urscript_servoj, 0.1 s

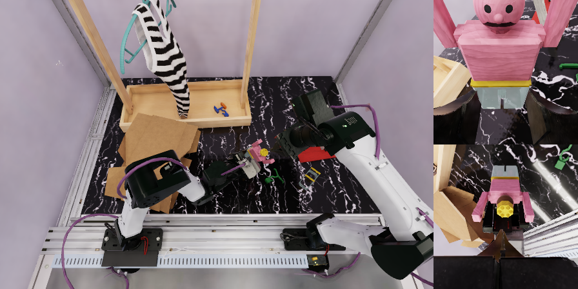R joints 25 69 76 -69 1 78, 231 -156 247, 43 20 -88, -70 -54 -47, 0. L joints -61 118 41 75 -8 27, 282 -106 93, 61 -79 -4, -71 -53 -46, 54. Camera -118 7 853, 51 2 -86, 0 -100 -2
servoj([0.4418, 1.1980, 1.3241, -1.2027, 0.0090, 1.3623]) # right
rq_move(255) # right
servoj([-1.0671, 2.0543, 0.7117, 1.3013, -0.1468, 0.4766]) # left
rq_move(97) # left

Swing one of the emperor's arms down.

servoj([0.4449, 1.2125, 1.3333, -1.1726, -0.0416, 1.3739]) # right
servoj([-1.0676, 2.0490, 0.7139, 1.3057, -0.1473, 0.4714]) # left
rq_move(215) # left
